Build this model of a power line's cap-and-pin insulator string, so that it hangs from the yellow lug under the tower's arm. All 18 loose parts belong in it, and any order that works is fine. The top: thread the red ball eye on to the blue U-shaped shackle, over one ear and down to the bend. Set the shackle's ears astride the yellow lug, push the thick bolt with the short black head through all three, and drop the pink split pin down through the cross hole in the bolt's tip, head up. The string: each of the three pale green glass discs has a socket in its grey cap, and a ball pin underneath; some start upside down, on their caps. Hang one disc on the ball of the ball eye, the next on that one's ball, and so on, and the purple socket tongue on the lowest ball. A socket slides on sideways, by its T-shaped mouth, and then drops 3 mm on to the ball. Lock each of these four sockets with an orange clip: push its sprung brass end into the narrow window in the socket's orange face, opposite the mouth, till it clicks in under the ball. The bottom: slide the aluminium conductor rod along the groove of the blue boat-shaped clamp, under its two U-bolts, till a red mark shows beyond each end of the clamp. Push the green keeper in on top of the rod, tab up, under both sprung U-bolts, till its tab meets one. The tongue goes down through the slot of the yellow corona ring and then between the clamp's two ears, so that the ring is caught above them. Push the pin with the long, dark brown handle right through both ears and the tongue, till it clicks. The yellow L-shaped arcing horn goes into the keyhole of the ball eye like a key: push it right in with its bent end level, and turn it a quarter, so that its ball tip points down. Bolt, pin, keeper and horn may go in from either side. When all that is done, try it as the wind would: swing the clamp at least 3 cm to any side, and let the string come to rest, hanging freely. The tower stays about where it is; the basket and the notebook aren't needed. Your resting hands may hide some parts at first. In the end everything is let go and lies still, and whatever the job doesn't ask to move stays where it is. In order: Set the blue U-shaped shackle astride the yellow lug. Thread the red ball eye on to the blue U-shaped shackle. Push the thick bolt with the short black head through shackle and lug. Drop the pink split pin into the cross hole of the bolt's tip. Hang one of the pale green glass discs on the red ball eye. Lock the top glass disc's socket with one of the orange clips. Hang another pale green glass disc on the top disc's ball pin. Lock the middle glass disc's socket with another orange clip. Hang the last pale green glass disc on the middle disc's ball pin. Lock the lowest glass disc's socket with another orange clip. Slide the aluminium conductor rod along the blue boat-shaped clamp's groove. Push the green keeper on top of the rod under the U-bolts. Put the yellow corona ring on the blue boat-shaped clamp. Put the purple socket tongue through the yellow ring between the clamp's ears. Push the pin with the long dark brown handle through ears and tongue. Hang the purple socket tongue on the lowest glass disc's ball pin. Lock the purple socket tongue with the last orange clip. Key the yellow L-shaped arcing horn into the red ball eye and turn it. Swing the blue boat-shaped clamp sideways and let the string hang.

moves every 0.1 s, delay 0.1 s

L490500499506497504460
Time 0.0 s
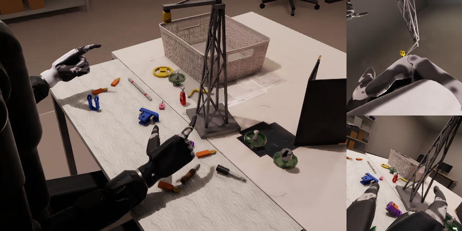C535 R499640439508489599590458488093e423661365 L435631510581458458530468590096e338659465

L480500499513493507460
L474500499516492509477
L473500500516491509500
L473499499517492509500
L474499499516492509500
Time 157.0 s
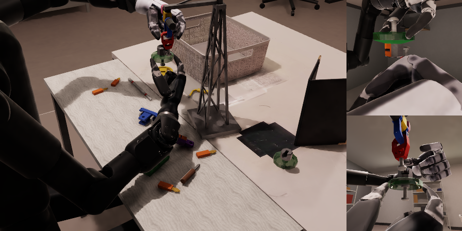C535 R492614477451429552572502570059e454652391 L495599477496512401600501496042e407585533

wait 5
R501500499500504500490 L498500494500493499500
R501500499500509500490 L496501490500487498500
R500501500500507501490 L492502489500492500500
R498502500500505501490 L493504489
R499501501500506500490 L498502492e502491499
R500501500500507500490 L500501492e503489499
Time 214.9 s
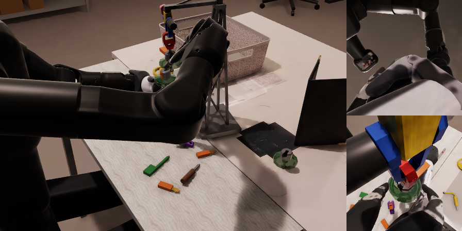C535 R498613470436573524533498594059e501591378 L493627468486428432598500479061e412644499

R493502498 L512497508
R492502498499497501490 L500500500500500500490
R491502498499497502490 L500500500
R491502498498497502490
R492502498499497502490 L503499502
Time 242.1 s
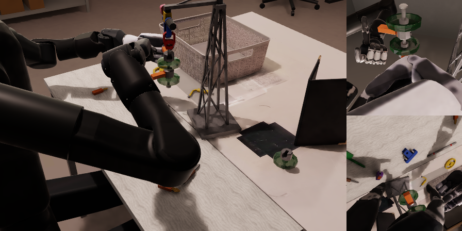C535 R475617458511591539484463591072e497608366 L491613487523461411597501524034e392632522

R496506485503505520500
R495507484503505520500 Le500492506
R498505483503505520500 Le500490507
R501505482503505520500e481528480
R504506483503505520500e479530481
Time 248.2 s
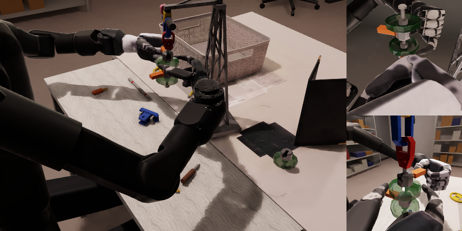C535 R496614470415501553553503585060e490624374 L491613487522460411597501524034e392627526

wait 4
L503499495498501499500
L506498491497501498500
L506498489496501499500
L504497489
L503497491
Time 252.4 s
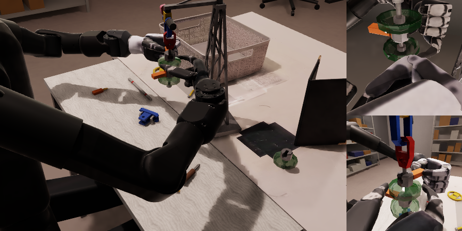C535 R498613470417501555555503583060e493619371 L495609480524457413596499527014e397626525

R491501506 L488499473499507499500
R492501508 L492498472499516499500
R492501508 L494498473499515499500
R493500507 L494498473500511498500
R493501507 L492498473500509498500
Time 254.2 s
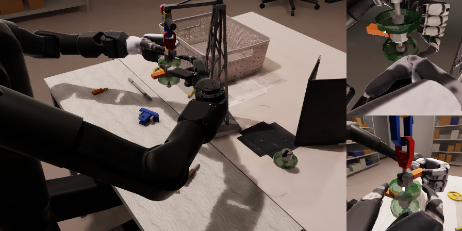C535 R497613470417501555555503583060e494617370 L495609480522456413597499525014e396626525

L499500496
R498499502 L499500496
R498499502500499500521 L499500496500501500521
R497499502500499500521 L499500496500501500521
R497499502500500500511 L499500496500501500510
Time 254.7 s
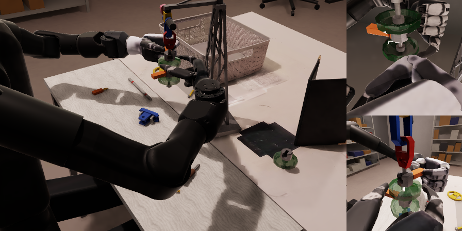C535 R497615470416503554554504584067e495616370 L495609478521456413597500524022e397626525

R500495501
R501496500 L500499503
R501497500 L501499503
R501498500 L500499502
hold
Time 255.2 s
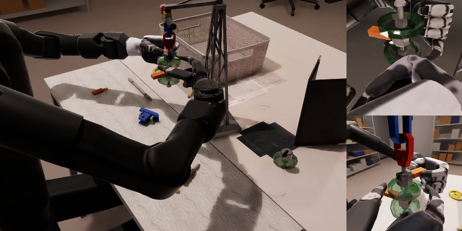C535 R496614471416503554555503584068e495616369 L495609478521456413597500523022e396627525

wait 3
R508499494 L498505510
R516499489 L496510519
R525498484500501500507 L485512525498499499500
R531496480500503500507 L474512526496499498500
R526495483499504500505 L475511520496500498500
R524496482497507502500 L472510516497499498500
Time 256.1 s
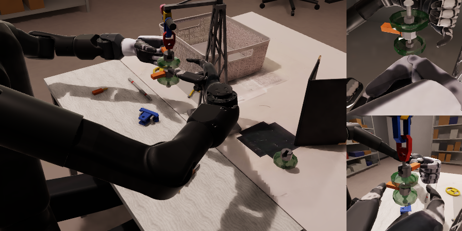C535 R505614465417502556556504583072e495614367 L488612485518454413597497522022e390628526

R524495479496510503500 L467507513497499497500
R526495476496512503500 L462507513497499497500
R525498472495512502500 L462510508497497497500
R524499471494512502500 L461512502498496497500e458520488
R523498471494512502500 L461513497499496497500e458523482
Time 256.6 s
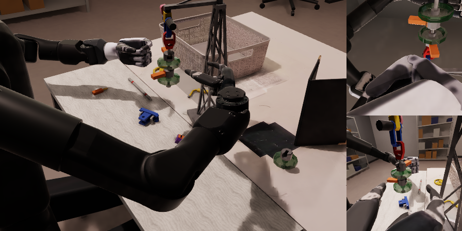C535 R517611455429503570570512570072e496609356 L471615490517449415596490525022e373631525

R521499473493512502500e500479470 L461514496499495497500
R519502474492512502500e500476471 L460516494500494498500
R519503474491511501500 L460515495500494499500
R520502483492511500500 L460514495502493500500e454513476
R519508493492512500500 L461514494503493500500e453514471
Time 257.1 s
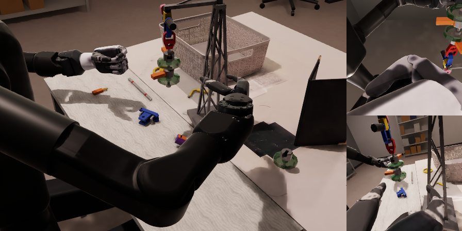C535 R526612445443510581581522554072e496603346 L455620487521450416593485532022e356637519

R515509499493510501500e504483498 L466512495501493500500
R516515503492510501500e506483504 L480509496500496501500
R524518505490513498500 L492504499
R518507505495509498500 L498500501e498511487
R516511502494509499500 Le500513485
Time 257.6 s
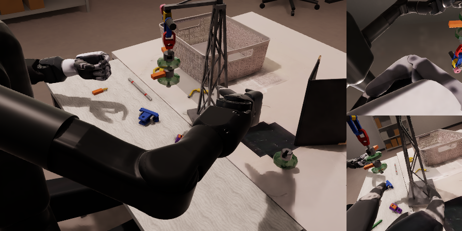C535 R536619444461522589590528532072e497598346 L445623485527453416591484538022e343640511

R521519498491512499500e505488509
R525521494489514498500e506485509
R529516492489514496500
R519504496495508497500 Le501510489
R516510495494508498500 Le502511488
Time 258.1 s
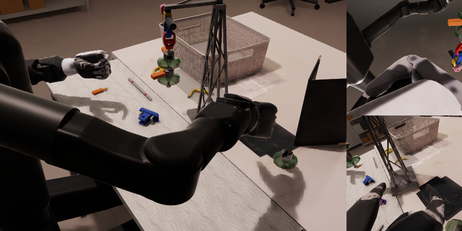C535 R549629441483537591596527507072e499595350 L445623485527453416591484538022e343643508

R520519492492511497500e504492510
R516515494493508497500
R516514495493508497500
R520519494492510497500
R515520496493508498500 Le502507492
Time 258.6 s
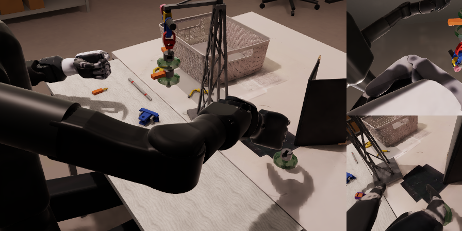C535 R558637436501550587597522486072e500593354 L445623486527453416591484539022e343645506

R512524495492508498500e503498517 Le502507492
R515525493491510497500e504498520
R513517496492507497500
R510512499494506496500
R509513497493507496500
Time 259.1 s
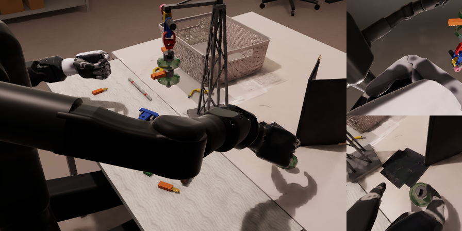C535 R565647432516561578594514470072e501594361 L445623486527452416591484539022e344647504

R508517495493507497500e502498518
R504514498495504499500e502494516
R505506499495503497500 Le502505495
R507500500497503496500 Le502505494
R504505499497503498500
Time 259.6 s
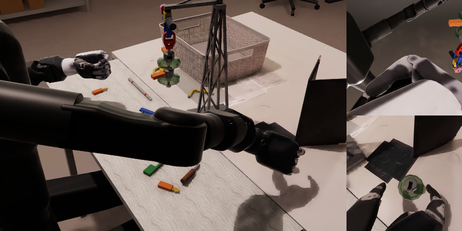C535 R568653429525567570592507461072e501594367 L445623485527453416591484539022e344647504

R503507498496503499500e501494513
R502507498496503499500e501492514
R504503500496502497500
R505499502498502497500
R502501501
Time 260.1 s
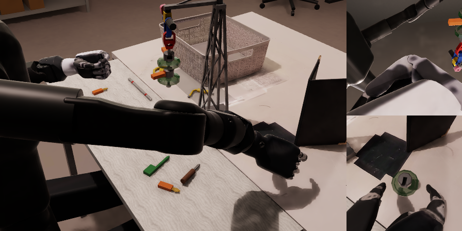C535 R570656427531571563589501455072e501593371 L445623486527453416591484539022e344648503

Re501493508
Re501493507
R501497503
R501496505
R500499503
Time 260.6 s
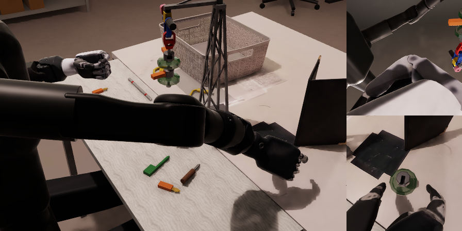C535 R570657426532571563589500454072e502592373 L445623486527453416591484539023e344648503

hold
hold
hold
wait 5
R501506502
R502511504
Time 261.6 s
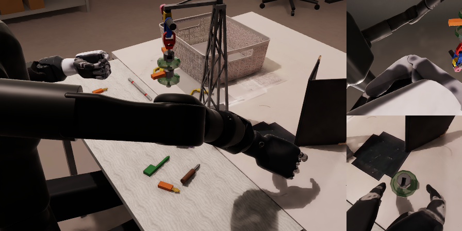C535 R570657427532571563589500455072e501593374 L445623486527453416591484539023e344648503

R501513505
R498512503
R498510502e499501510
R500510502e499500511
R501508504
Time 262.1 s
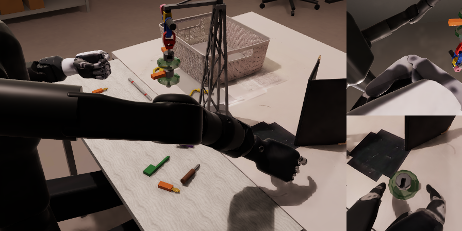C535 R571663427532572562589501454073e501595378 L445623485527453416591484539023e344648503

R501503505
R499505504
R500507502
R500507501
R498506499499500500468
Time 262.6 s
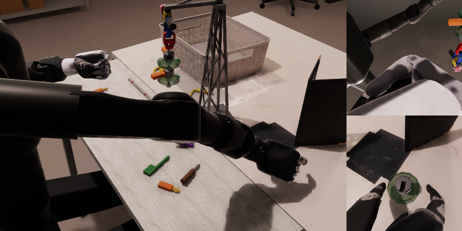C535 R572663430532571563589500455073e500596381 L445623485527453416591484539023e344648503

R498504499499500500468e500498504
R499503498500500500485e500497504
R500501500499500500490
R499501500499500501490
R499502499499500501490
